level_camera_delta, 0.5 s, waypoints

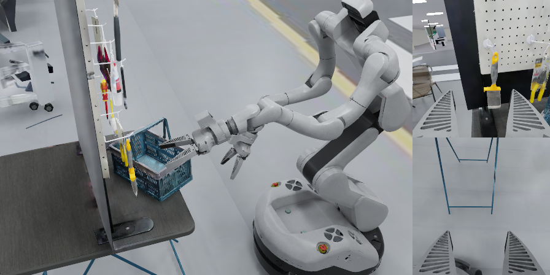R 107 1485 1882, -47 86 -18, -33 2 94, 119. L -143 991 1338, -92 31 -26, -25 7 97, 118. Base. Camera 1315, 0 56 83, 100 0 0

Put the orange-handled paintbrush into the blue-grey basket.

R500500500 L500500500500500500500 B521487500
